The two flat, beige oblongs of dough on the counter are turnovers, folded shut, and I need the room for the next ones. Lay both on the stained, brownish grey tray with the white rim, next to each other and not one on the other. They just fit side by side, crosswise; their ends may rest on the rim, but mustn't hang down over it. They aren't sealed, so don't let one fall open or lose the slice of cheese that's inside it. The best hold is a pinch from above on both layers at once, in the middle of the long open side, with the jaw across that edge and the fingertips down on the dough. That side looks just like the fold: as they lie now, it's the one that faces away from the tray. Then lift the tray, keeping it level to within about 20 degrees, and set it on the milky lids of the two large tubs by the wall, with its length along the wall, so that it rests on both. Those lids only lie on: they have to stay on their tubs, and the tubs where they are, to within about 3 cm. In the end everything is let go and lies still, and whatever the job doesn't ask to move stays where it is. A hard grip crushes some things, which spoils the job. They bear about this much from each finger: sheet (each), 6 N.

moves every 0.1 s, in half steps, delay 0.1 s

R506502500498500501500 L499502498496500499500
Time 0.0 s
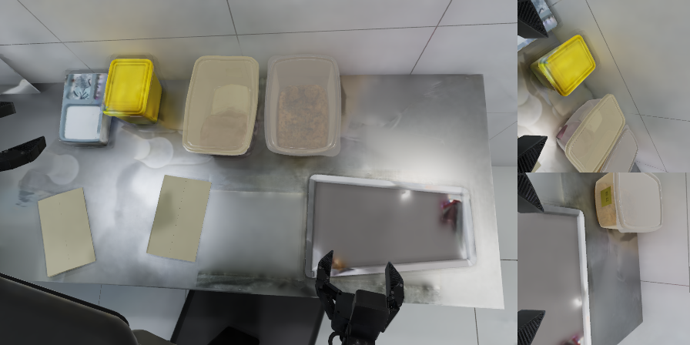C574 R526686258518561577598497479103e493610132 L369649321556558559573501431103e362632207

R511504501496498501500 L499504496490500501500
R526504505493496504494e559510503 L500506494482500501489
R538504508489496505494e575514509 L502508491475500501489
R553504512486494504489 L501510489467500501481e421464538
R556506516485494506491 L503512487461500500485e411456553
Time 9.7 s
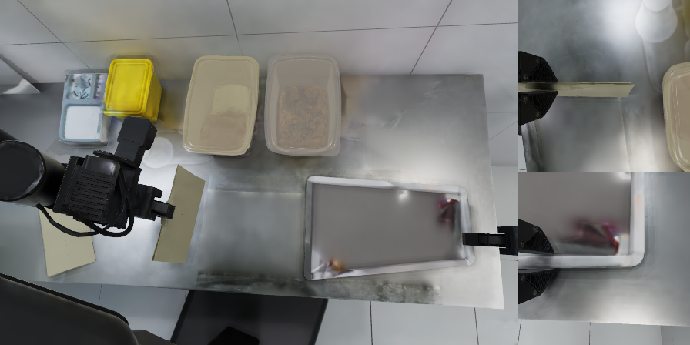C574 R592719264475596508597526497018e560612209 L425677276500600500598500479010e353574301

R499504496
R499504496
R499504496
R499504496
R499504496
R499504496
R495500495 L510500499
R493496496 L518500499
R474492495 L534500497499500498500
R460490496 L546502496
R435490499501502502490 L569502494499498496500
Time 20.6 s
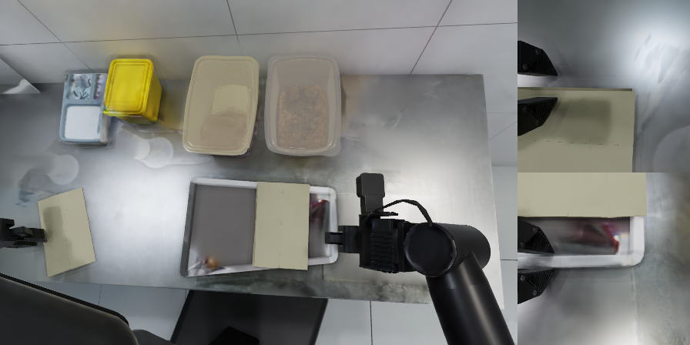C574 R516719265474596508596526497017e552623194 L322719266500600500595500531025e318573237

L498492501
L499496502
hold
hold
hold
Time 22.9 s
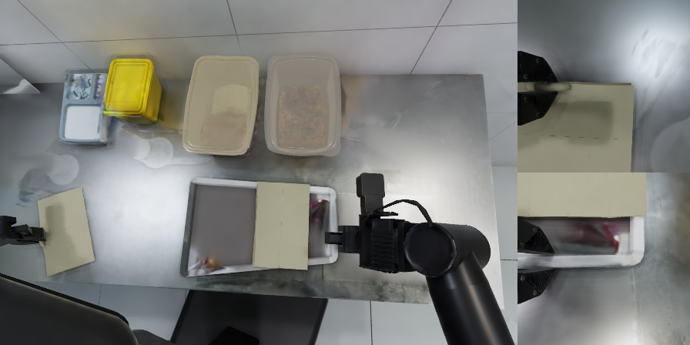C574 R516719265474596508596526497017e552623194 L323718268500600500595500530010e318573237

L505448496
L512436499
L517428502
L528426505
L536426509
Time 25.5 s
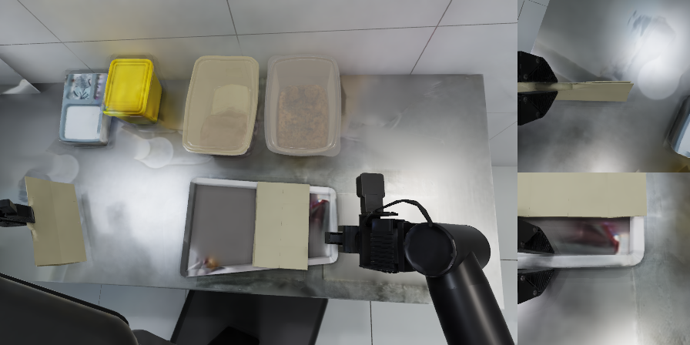C574 R516719265474596508596526497017e552623194 L347677275499600500595501530010e321558219

L540500502
L556498501499504498500
L581498499501506498500
L592498502501508498500
L613498498501510496500
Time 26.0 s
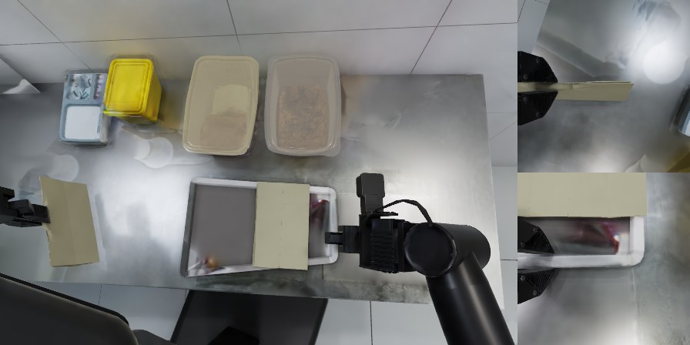C574 R516719265474596508596526497017e552623194 L359677274499600500596501529010e320560223

L625498501501512496500
L634498497499514496500
L636498496499516496500
L638498496500518494500
L634498497501518496500
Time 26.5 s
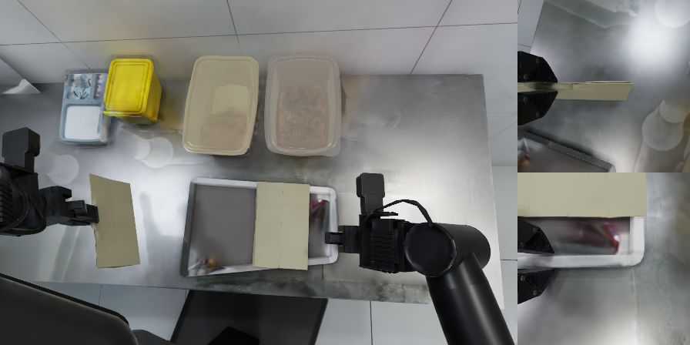C574 R516719265474596508596526497017e552623194 L388676274500600500598500521010e320571246

L633498495501518496500
L635498492499518496500
L632498491499518496500
L633498495501520496500
L633500495501518498500e664528629
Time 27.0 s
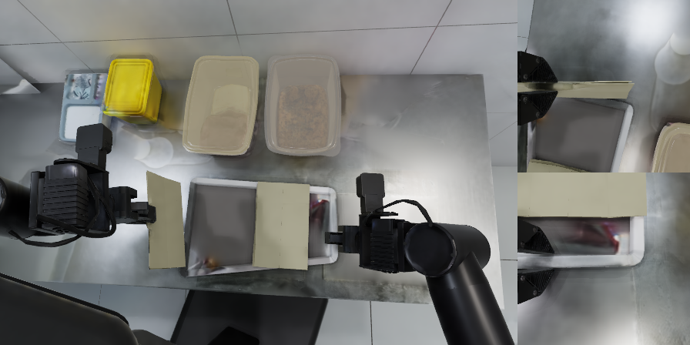C574 R516719265474596508596526497017e552623194 L420676273502600500599498510010e340585287

L633498495501516498500e669518603
L633498501503518497500
L632502504503514497500
L618506501501510498500
L607508498501508496500e615498520
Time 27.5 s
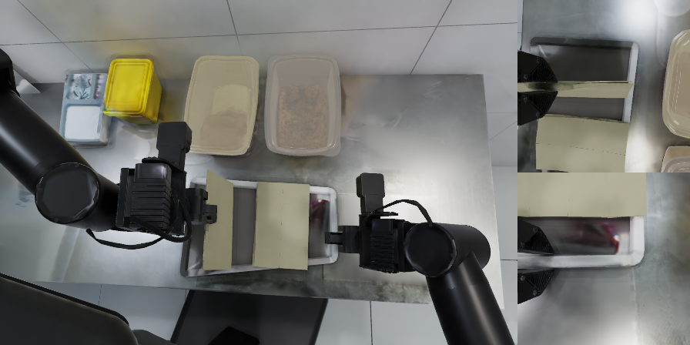C574 R516719265474596508596526497017e552623194 L450677273502600500600498499010e376591307

L584508498501506498500e593490514
L570504506504506499500
L549506505
L536506503
L512508499
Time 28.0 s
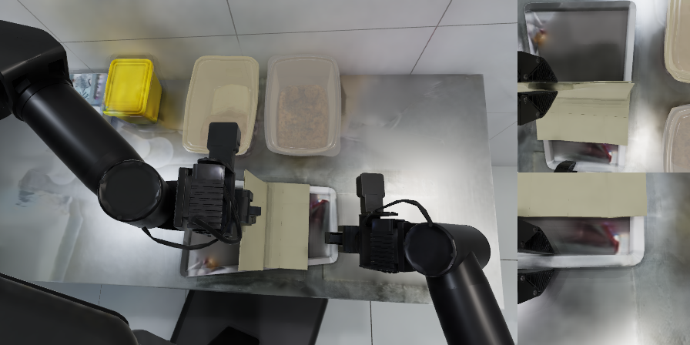C574 R516719265474596508596526497017e552623194 L467679272503600500600497495010e394591309

L500508500
L484510502e490490503
L472512504e480488503
L455512508
L446514508
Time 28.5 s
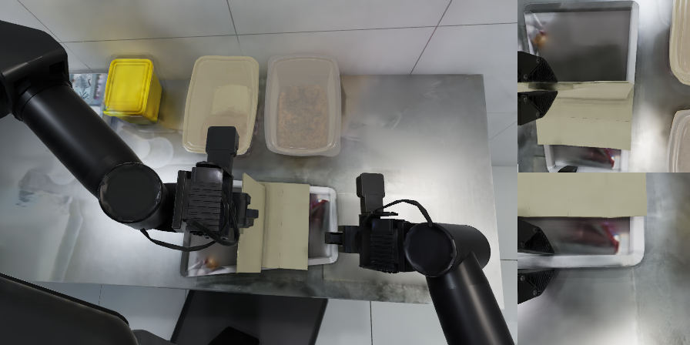C574 R516719265474596508596526497017e552623194 L464681272503600499600497494010e393591309

L440518508
L436522507
L434532508
L432538508501498504500
L434548508
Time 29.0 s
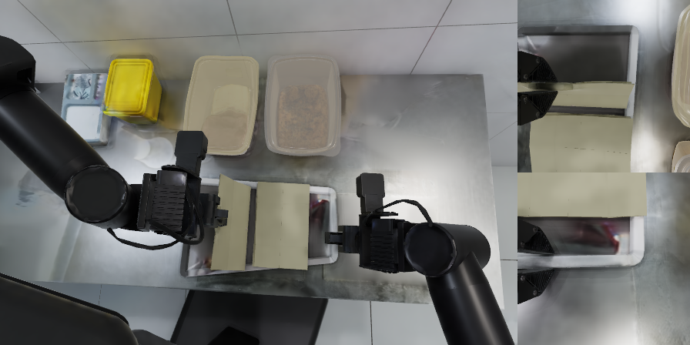C574 R516719265474596508596526497017e552623194 L449688273503600500600497494010e380590308

L439556506
L446566506
L452570505
L464570506501498504500
L472568504
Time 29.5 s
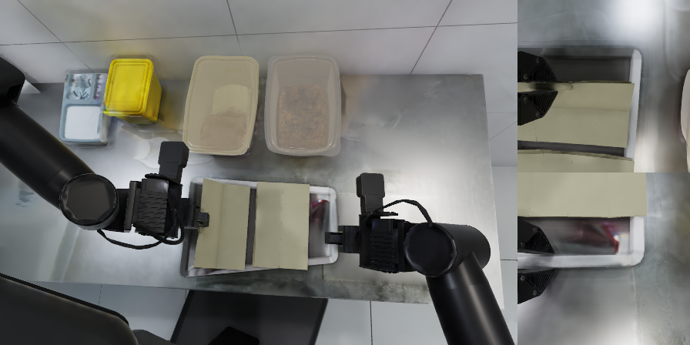C574 R516719265474596508596526497017e552623194 L436702274502600500600498495010e372593305

L484558502
L490550503
L495536504501502502500
L497524503
L501512502
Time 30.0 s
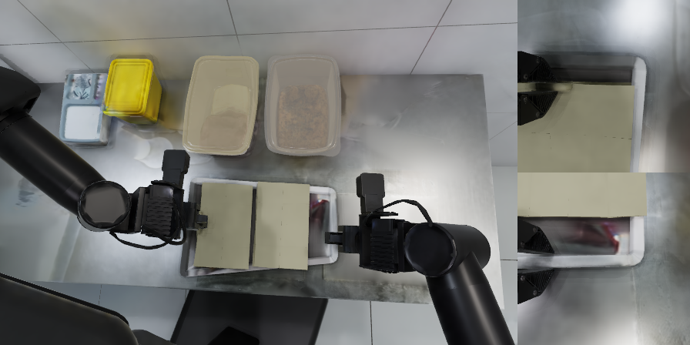C574 R516719265474596508596526497017e552623194 L433714274500600500600500495010e373598304

L502506501
hold
hold
hold
hold
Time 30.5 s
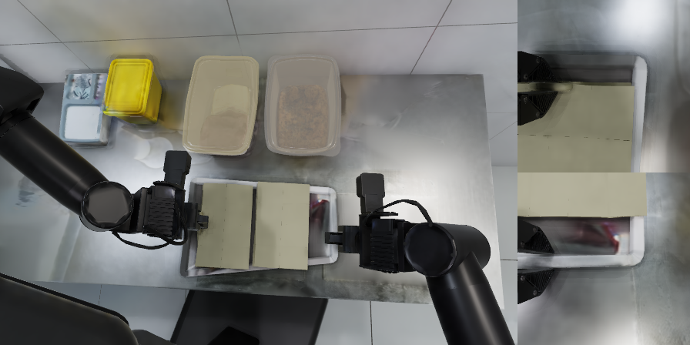C574 R516719265474596508596526497017e552623194 L433715274500600500600500495010e374599304

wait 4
L500500500500500500517
L500500500500500500517
L498500501500500500513
L498500501500500500505
hold
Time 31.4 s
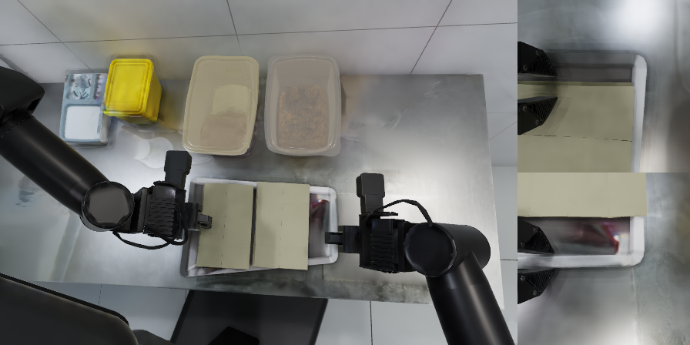C574 R516719265474596508596526497017e552623194 L433715274500600500600500495024e374599304

hold
hold
L489492507506498490500
L478486512512498482500
L455490518515496473500
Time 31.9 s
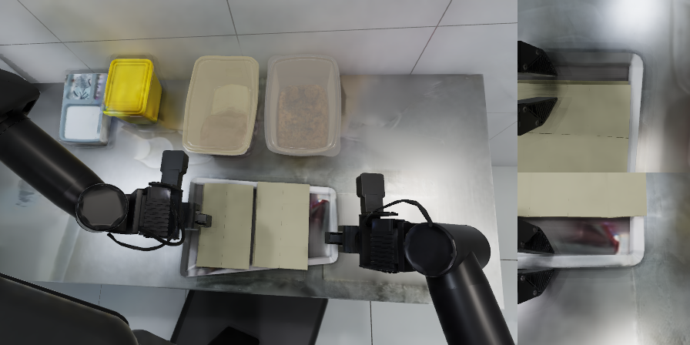C574 R516719265474596508596526497017e552623194 L433714275505600503600495495025e370598303

L447496525519496464500
L445506517512494476500
L460512505506496490500
L486518504505498495500
L492524500
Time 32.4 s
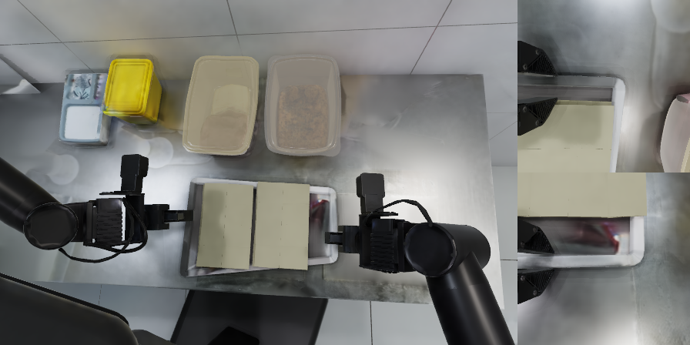C574 R516719265474596508596526497017e552623194 L425714280526595515596474495025e354596296

L496524495
L501520498
L501514498
L502508499
L502502499498500501483
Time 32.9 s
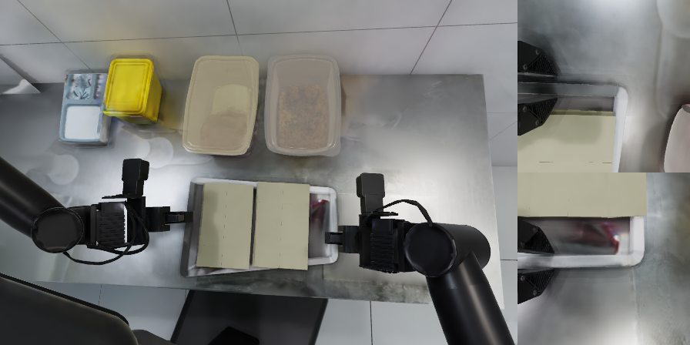C574 R516719265474596508596526497017e552623194 L424719280526595516596474495025e355599296

L504502501500500500482
L502502501500500500486
L498502501501500502493
L498502501501500502493
L498500501500500500493
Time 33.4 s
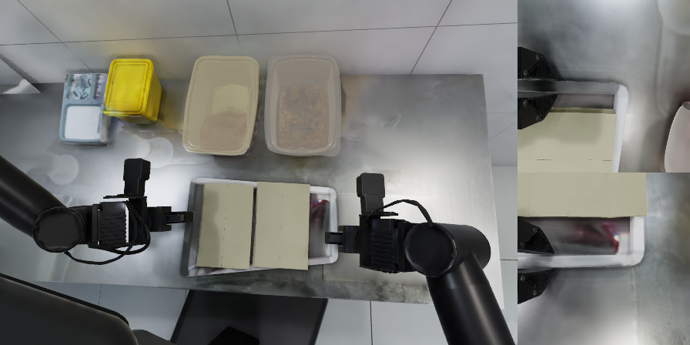C574 R516719265474596508597526496017e552623194 L424719280527595516596474495016e355599296

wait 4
R499496498 L498498501
R499492498 L498494499
R499480498 L499480498
R502468499 L499466498
R502446501 L502446501
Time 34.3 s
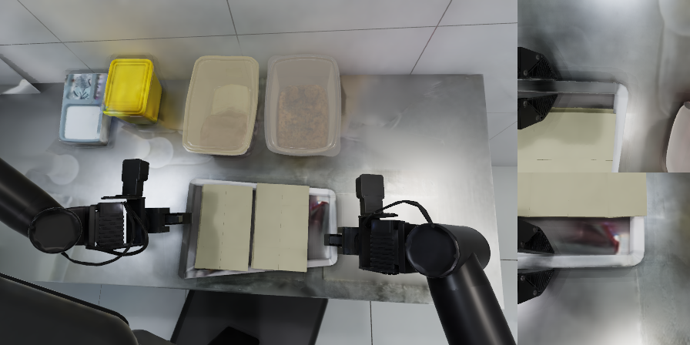C574 R515717264474596507596526496017e553622193 L424717279526595515596474495016e354597295

R502432501e528468490 L502432501
R505418503e535460491 L502418501
R507410504 L503410503
R506408509 L504408507
R508408512 L503408512
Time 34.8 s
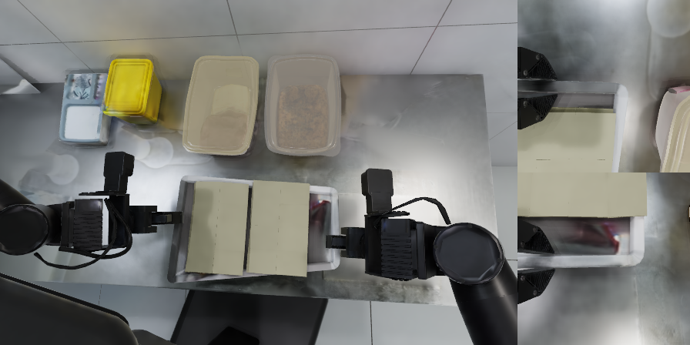C574 R515698262474596506596526496017e559615193 L424697277526595514597474495016e344586291

R508418529 L504420530e442458454
R508430545 L506430544e446466448
R508448568 L504448569
R509462587 L505462588
R508476599 L508476604
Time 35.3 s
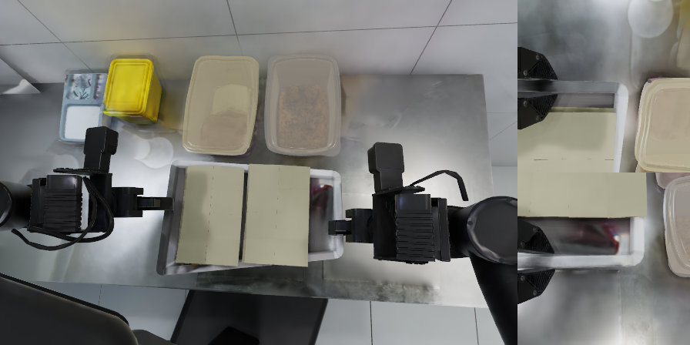C574 R515684272473596506596527496017e562611201 L424683286526596513596474495016e335577284

R509484603e490492586 L509484608
R509490603e487486589 L509492608
R512490605 L509494608
R509492603 L507496608
R509492603 L506496606
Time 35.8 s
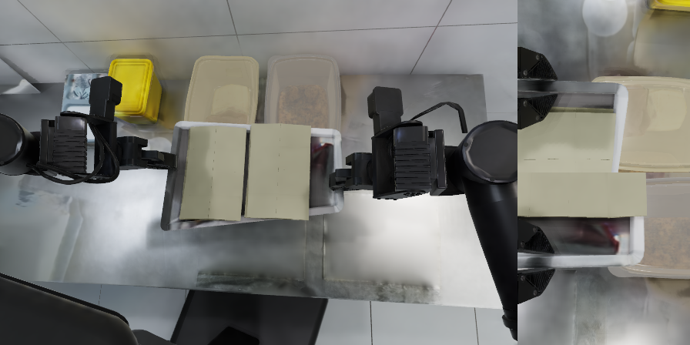C574 R517683293474596506596527496017e557610221 L425682307527595514596473496016e337573287

R509492601e471464591 L506496604
R509490601e468452589 L506496604
R510492599 L506500600
R509494593 L505502596
R506504577 L505510579
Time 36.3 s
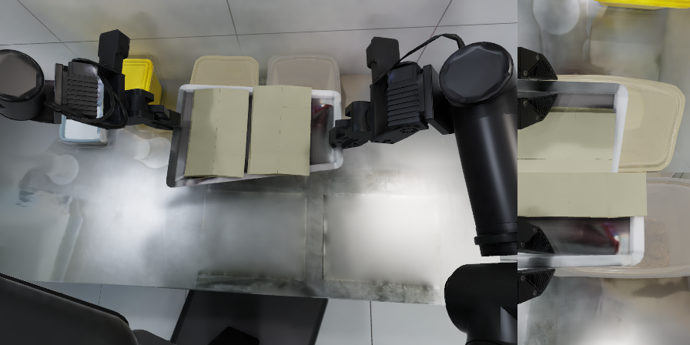C574 R518684316473596507596527496018e547602243 L427683330527595514596473495016e346568295

R506510567 L504514567
R505516550e461458548 L501518549
R506516538e465466539 L502520539
R508514523 L504518524
R506512515 L502516514
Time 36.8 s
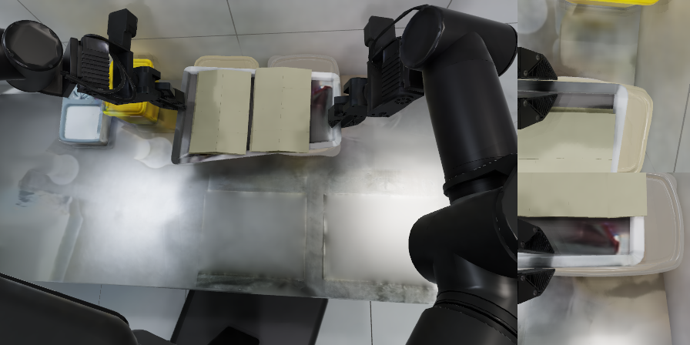C574 R518689328473596507596527496018e537594256 L427687343527595515596474495016e354568301

R503510510 L500512506
R504508505 L501510504
R504502505 L501508504
R504502505 L501504504
R501500504 L499502504
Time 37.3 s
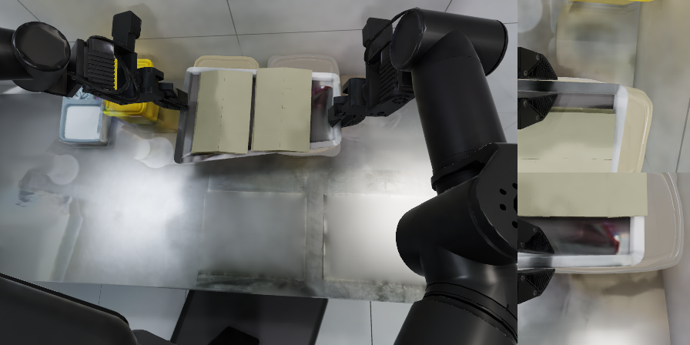C574 R519692330474596507596526496018e533594258 L428690344527595515596473495016e356569302

R501498504 L499502504
R501498504
R501498504
R501498504
hold
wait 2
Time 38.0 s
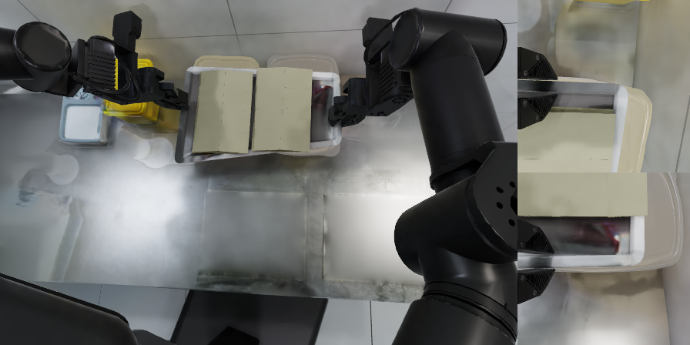C574 R519692330474596508596526496018e533594259 L428690344527595515596473495016e357569303

hold
R500498500500500500514 L498500501501500502514
R500498500500500500510 L498500501501500502512
R500498500500502500508 L500500500500500500509
R494498500 L505498495
R493500498 L505498495
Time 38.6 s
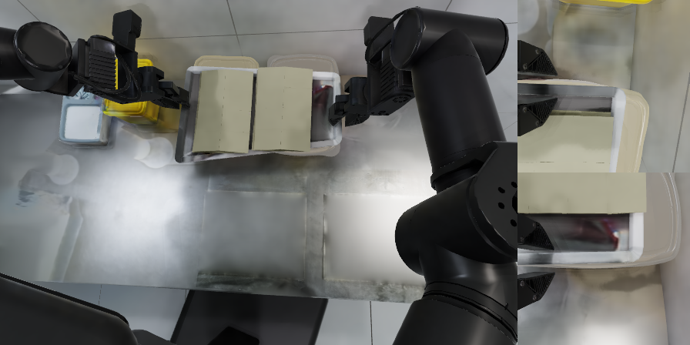C574 R520692330476597508597525496026e533593259 L427690345526595516597475495026e357569303

R493502498 L503500495
R493502498 L503500497
R498492499 L503490497
R497484497 L501482496
R503468495 L500466494
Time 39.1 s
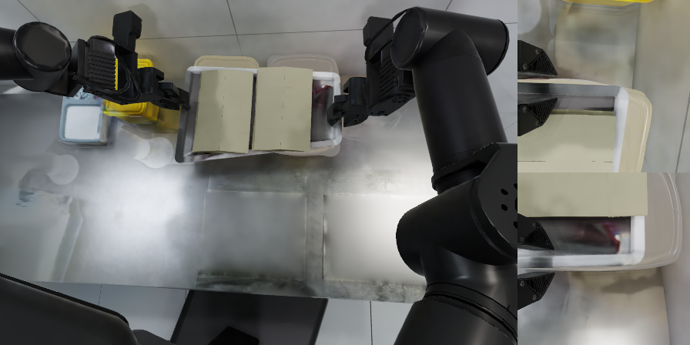C574 R519691330475597507597525496026e535594258 L427689344526595515597474495026e356569302

R504456491 L497454490
R512454470 L490450472
R518458452 L480452456
R532468429e586508421 L472460435
R534472418e586500412 L467464426
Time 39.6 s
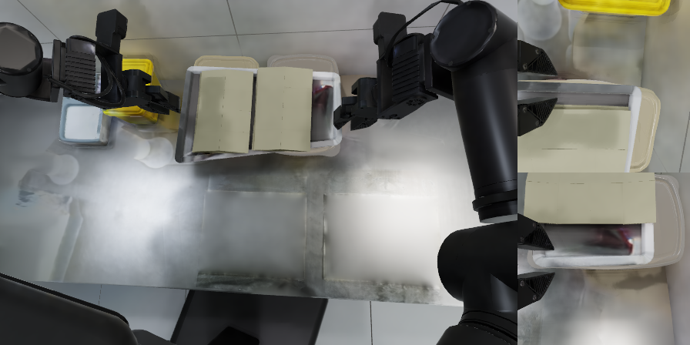C574 R521680322474596508596526496026e546594249 L424680336525596515597475495026e346567295

R547480413 L466468422
R538480417 L469468425
R523486440 L479474446
R518490460 L489482466
R505494482e517484479 L494490487
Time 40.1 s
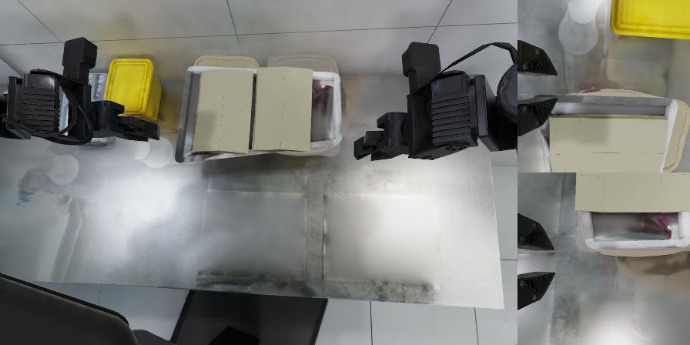C574 R530675304475596507597526496026e561594231 L416673318526595515597475495026e330573278

R505498495e510484491 L499496496
R504498501
hold
hold
hold
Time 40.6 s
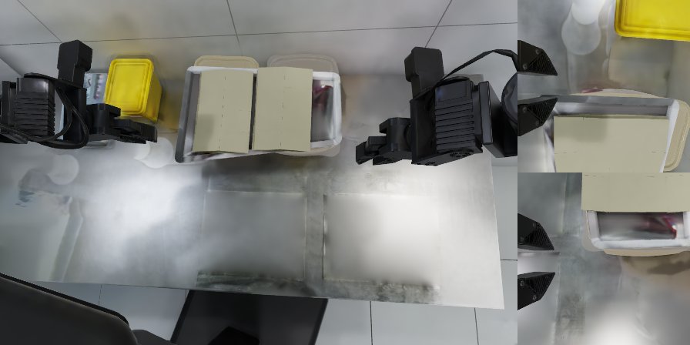C574 R530675302475596507597526496026e563592229 L416673317526595515596474495026e328575275

hold
hold
hold
hold
hold
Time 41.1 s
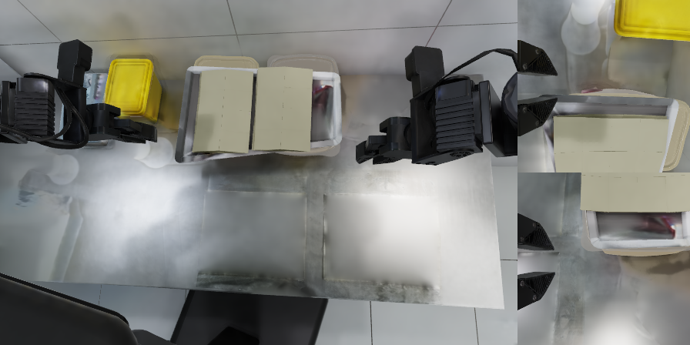C574 R530674302475596508597526496026e563592229 L416673317526595516596474495026e328575275

hold
hold
hold
hold
hold
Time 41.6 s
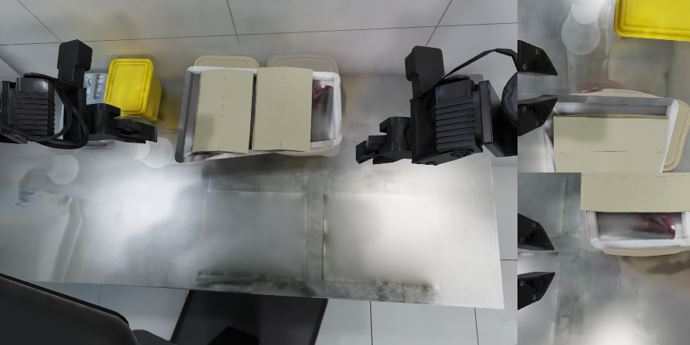C574 R530674302475596508597526496026e563592229 L416673317526595516596474495026e328575275

done
